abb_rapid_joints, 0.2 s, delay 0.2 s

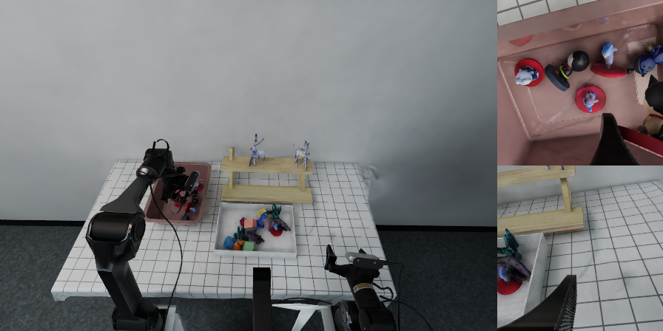R joints -3 2 0 1 25 7, 169 -307 148, 92 -5 -38, -10 -99 -11, 100. L joints -5 108 -89 -2 70 102, 394 261 146, 7 -3 -100, -95 30 -8, 43. Camera -103 14 882, 66 -2 -76, -2 -100 1
T_ROB_R: MoveAbsJ [-2.7,1.8,0.0,1.0,25.3,7.0], vmax, fine, tool0;
T_ROB_R: g_MoveTo 99.8;
T_ROB_L: MoveAbsJ [-4.6,108.2,-89.5,-1.7,70.4,102.2], vmax, fine, tool0;
T_ROB_L: g_MoveTo 43.0;

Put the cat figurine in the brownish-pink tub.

T_ROB_L: MoveAbsJ [5.2,112.8,-83.0,0.0,62.6,111.7], vmax, fine, tool0;
T_ROB_L: g_MoveTo 0.0;
